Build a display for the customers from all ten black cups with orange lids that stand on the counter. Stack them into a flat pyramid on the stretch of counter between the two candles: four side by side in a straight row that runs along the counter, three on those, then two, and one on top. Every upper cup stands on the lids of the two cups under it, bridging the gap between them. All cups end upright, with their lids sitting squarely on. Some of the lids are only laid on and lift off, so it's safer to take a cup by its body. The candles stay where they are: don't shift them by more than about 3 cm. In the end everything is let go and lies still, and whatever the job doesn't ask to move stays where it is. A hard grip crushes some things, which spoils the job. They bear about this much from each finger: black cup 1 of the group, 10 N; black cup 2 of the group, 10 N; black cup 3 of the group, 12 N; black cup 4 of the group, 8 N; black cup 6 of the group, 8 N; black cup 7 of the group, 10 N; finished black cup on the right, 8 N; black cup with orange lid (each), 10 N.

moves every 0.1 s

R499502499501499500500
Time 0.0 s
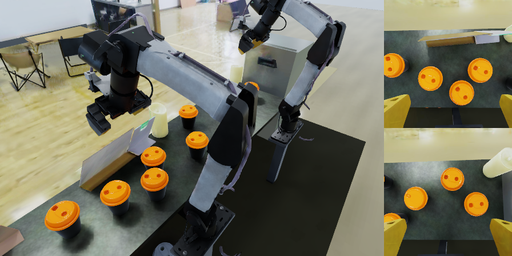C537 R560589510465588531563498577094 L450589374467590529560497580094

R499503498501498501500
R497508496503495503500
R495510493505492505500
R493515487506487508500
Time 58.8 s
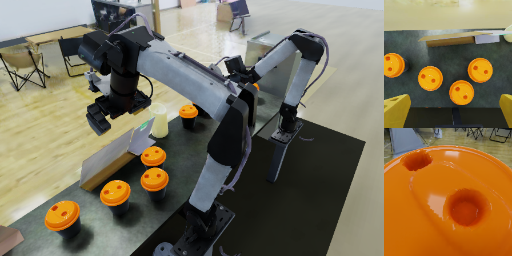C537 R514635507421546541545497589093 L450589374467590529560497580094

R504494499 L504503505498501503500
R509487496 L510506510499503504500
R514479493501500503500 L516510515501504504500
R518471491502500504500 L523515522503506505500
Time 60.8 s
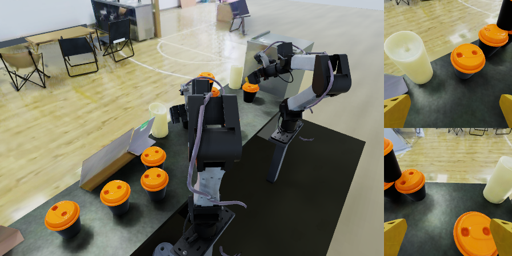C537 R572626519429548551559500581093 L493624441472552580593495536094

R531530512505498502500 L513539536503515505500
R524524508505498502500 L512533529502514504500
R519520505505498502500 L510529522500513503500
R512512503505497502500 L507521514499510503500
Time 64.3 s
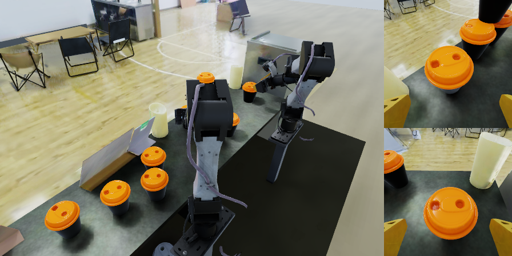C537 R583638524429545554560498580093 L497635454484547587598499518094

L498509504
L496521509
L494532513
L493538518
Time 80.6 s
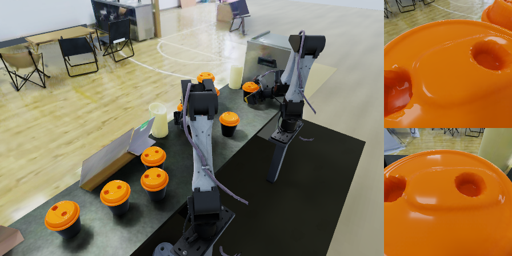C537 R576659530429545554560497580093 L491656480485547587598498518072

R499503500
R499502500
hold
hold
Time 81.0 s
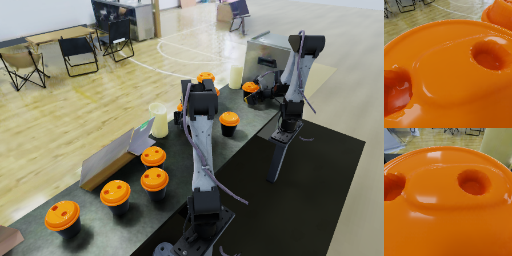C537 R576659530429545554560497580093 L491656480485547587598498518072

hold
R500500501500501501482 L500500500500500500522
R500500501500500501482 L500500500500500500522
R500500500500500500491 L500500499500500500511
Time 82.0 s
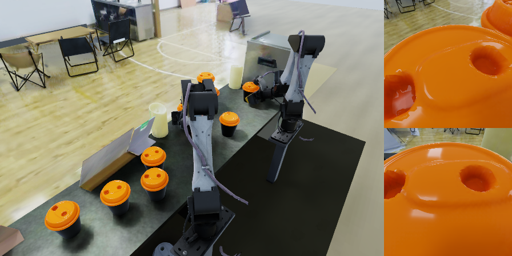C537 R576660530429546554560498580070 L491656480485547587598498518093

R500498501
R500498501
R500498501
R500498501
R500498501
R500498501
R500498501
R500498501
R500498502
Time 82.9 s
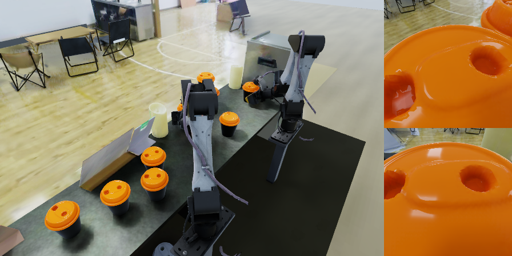C537 R576660530429546554560498580070 L491656480485547587598498518093

R500498502
R500498501
R500498502
R500498502
R500498502
R500498502
R500498502
R500498502
R500498502
R500498502
R500498502
R500498502
R500499502
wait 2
R500499501501500500505
R500499501501500500505
hold
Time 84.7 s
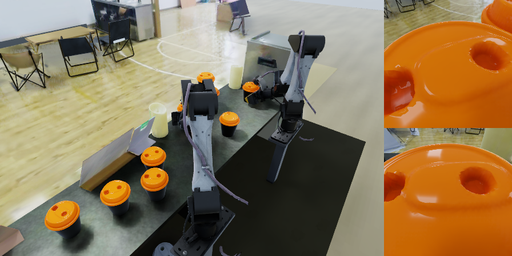C537 R576660530429546554560498580074 L491656480485547587598498518093

hold
hold
hold
R500500500500500501494
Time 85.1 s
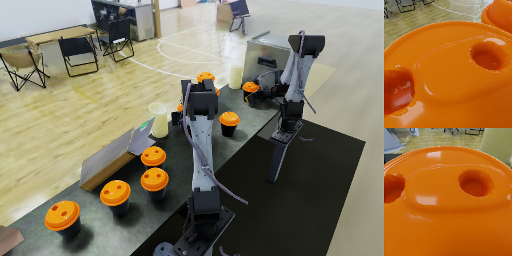C537 R576659530429545554560497580073 L491656480485547587598498518093

R500500500500500501494
hold
R500502498
R500502498
R500502498
R500502498
R500502498
R500502498
R500502498
R500502498
R500502498
R499502498
R499502498
R500502498
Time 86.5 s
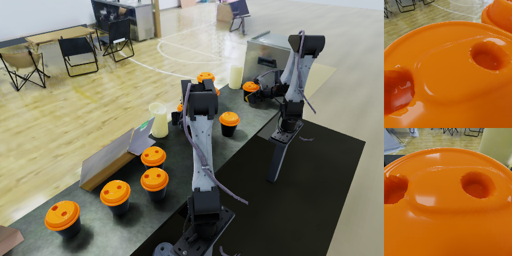C537 R576659531429545555560497580071 L491656480485547587598498518093

R500502498
R500502498
R500502498
R499502498
R499502498
R500501499
R500501499
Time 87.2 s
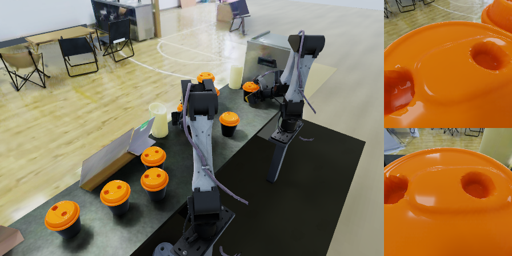C537 R576659531429545555560497580071 L491656480485547587598498518093

hold
R500501498
R500501498
R499501498
R499501498
R500501499
R500501499
R500501499
R500499499 L500497497
R500497499 L501495494
R499491499501499502500 L502487487
R499484499502498504500 L503481482
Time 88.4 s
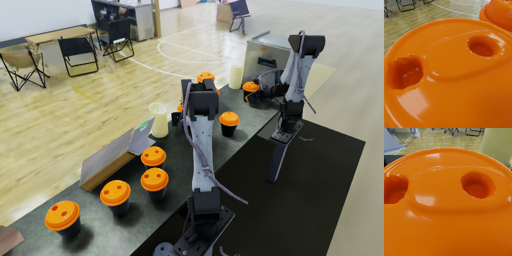C537 R575658530428544554559498580071 L491654476485548587598498518093

R498476500503498504500 L503474478
R499471501504498504500 L503473476
R496464504505496503500 L503470474
R493462506504495502500 L504467472
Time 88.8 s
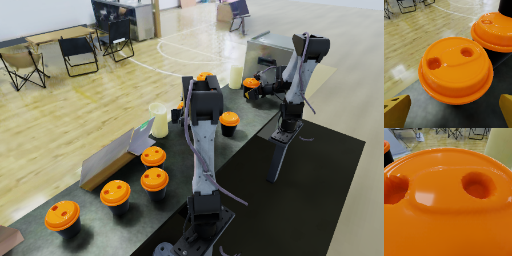C537 R574651529425542552557501582071 L492644468485547587598498518093

R486464507504491501500 L510462467
R481468508505488500500 L515458462500498500500
R473477506504484499500 L516461455
R470482505505482499500 L513464451501497500500
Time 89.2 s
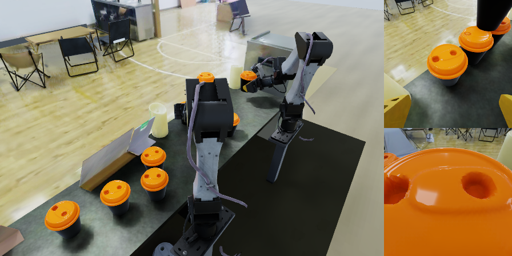C537 R569643532420542543547501588071 L497629453486547587599499517093

R467489505504481499500 L499473447501497499500
R467495504503481499500 L490480446
R466499504503480498500 L480486446499499499500
R466500504504480498500 L472489445499501499500
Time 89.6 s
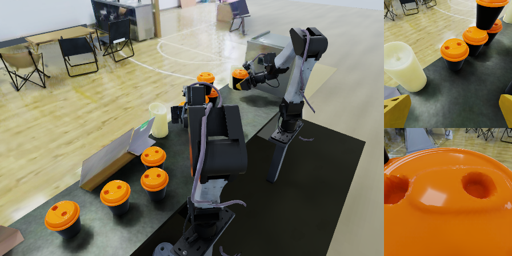C537 R558642533414544526529502596071 L494621434483546587598498520093

R466503504504480499500 L470491446499503500500
R467505503504481499500 L473493447499505500500
R470510502504484500500 L476496450499506500500
R472513502504486500500 L478498453500507500500
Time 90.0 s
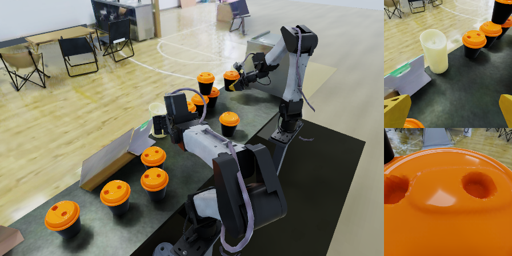C537 R548646535411545510512501599071 L481617413480547586597498524093

R478515500503489500500 L482500458500508500500
R483514501503492500500 L485501461500508500500
R489509500503495501500 L487502464500507500500
R492506501503497501500 L487501466501506500500
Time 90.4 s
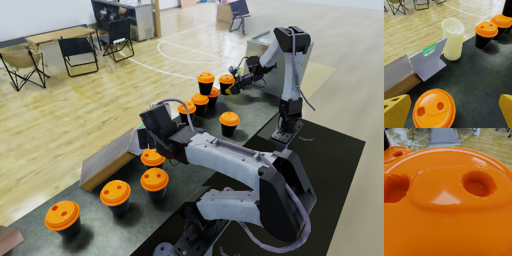C537 R544651535411545505505500600071 L473618397478548585596496527093

R495502500502498501500 L486499467502505501500
R496501498 L484497467503504503500
R497501498 L482494467504503505500
R497501498 L479493467505502506500
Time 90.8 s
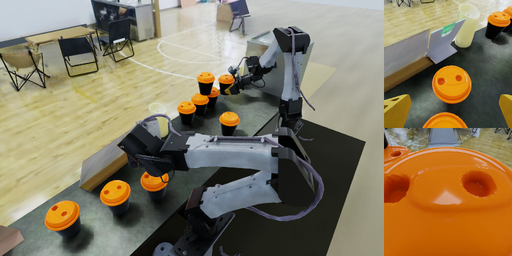C537 R544651536411545505505498600071 L466622383475551583594492533093

R497501498 L477495464505500507500
R497501498 L475498461504499508500
R497501498 L473503456503496510500
R498501498 L471507452502494512500
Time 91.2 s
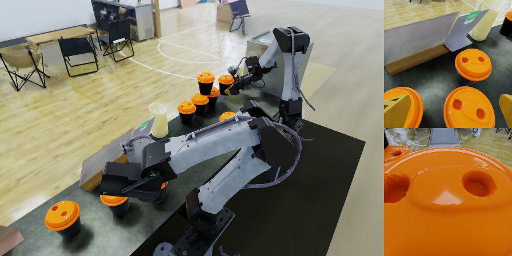C537 R543651535411545504504499600071 L459627367467550580589488544093

L472511452501493512500
L473513453500493512500
L477510461500494511500
L481509467500495509500
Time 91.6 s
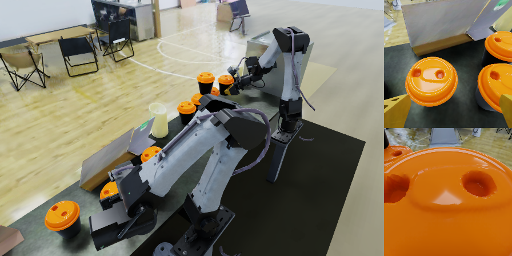C537 R543651535411545504504499600071 L453634352456549575584492554093

L485503477501497507500
L487500482501498506500
L489496489501499506500
L491494493501499505500
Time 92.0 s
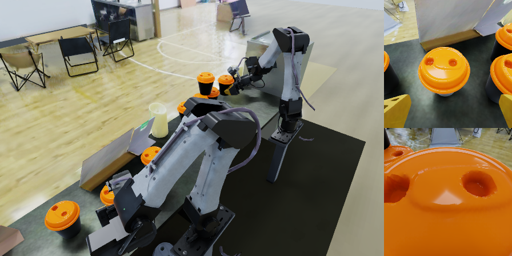C537 R543651535411545504504499600071 L452636347453548574583495556093

L492493496502499503500
L493493496503499502500
L493493496503499502500
L493493496503499502500
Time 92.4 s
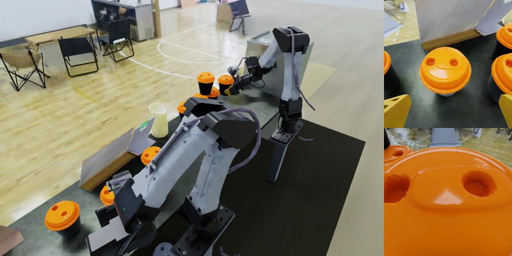C537 R543651535411545504504499600071 L452636347452548574583496556093

L492493496503499502500
L492494496503499502500
L494495498
L496496498
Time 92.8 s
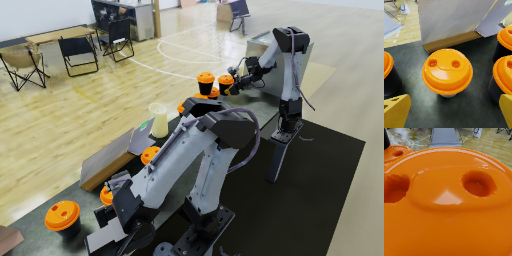C537 R543651535411545504504499600071 L451636347452547574583496556093

L496496498
L496496498
L496496498
L496496498
L496496498
L496497498
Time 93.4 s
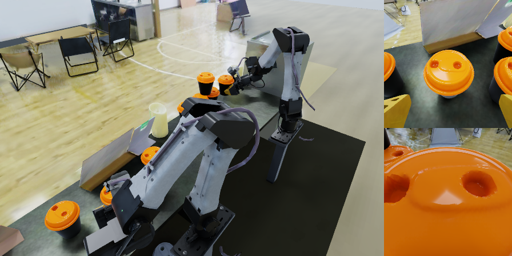C537 R543651535411545504504499600071 L450635347451546574583496556093

L497498499
hold
hold
hold
R499500500 L499502499
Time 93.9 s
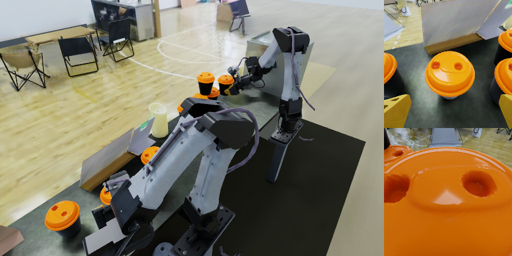C537 R543651535411545504504499600071 L450635347451545575582496556093

R498501500 L498505500500501500500
R497501500 L497512501500504500500
R496503499 L496518503500506500500
R494504499 L493526507499509500500
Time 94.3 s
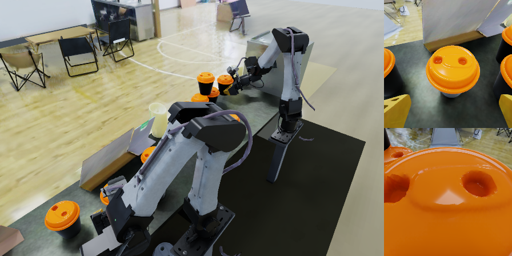C537 R541651535410544504502496600071 L448639346453545576584495555093

R494505498 L491530511499512501500
R494509497497501499500 L492531516499512500500
R494512497497502498500 L493529518499511500500
R497512497497502498500 L497517515500508500500
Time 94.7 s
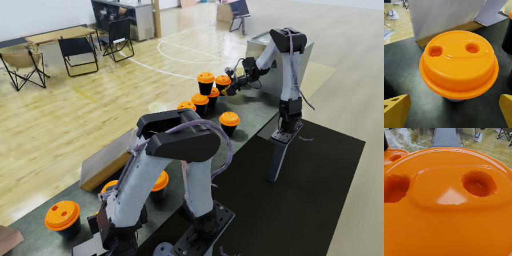C537 R538652535409542503501495600071 L444649349461545580590498545093

R498513497496503497500 L499515516501506497500
R499515497496503497500 L497514516500506498500
R500515496496503497500 L499512515501504497500
R502515495496503497500 L501511514502503495500
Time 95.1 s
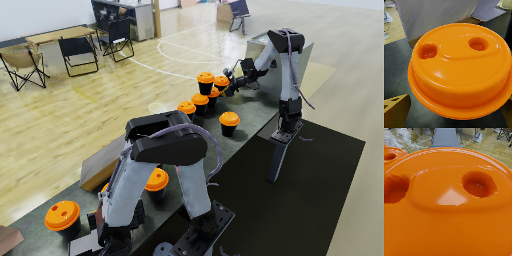C537 R536653536409542503501494600071 L441653353464545582592501539093

R503515495496503497500 L502510514502502495500
R504516494495502497500 L503510515502503494500
R504516493495502497500 L505508513502502494500
R504514494496502497500 L506508512502502494500
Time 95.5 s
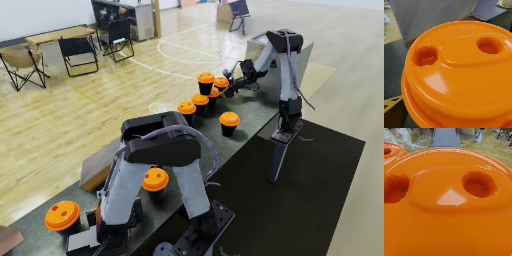C537 R536655536409542503501495600071 L440654355466545583593501537093

R504512494496502497500 L505508512501501495500
R504513493496502497500 L505508514501502495500
R505513494496502497500 L508508512502501493500
R505513494496502497500 L511509511502501492500
